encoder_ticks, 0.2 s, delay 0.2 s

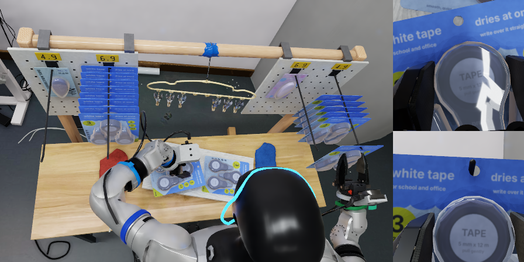R joints 25 -47 -14 0 74 -52 34, 213 -341 333, 86 6 50, 4 -100 4, 47. L joints -58 54 -65 3 -34 24 -45, 254 49 93, -1 -64 -77, -99 -7 7, 47. Camera -5 194 939, 41 -19 -89, -4 -98 19
2331,1510,1890,2048,2886,1458,2439,47,1384,2666,1309,2086,1658,2323,1538,47

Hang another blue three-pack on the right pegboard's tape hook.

2330,1510,1890,2049,2886,1458,2439,28,1448,2690,1436,1881,1413,2556,1821,28
